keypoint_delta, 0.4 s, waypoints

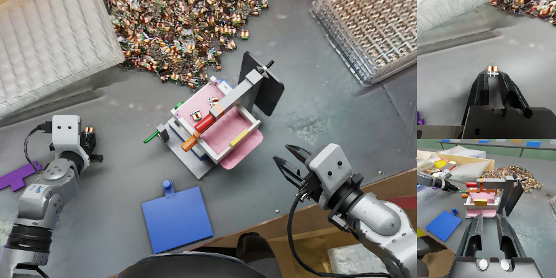R 125 539 133, -62 40 67, 73 0 68, 22. L -264 707 219, 0 67 74, 100 0 0, 18. Camera 718, 0 96 28, 100 0 0

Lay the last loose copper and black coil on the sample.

R500500500503500502496500496 L499486500484499500520499500
